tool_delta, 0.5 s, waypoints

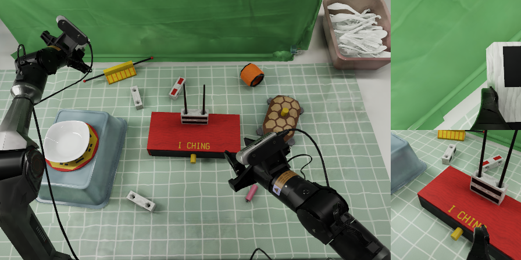R 85 589 247, -50 51 70, 81 0 58, 50. L -360 649 604, 5 60 80, 71 54 -45, 26. Camera 848, -1 89 45, 100 2 0

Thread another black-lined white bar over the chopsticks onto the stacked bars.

R500500500500500500501 L600517425522527537474
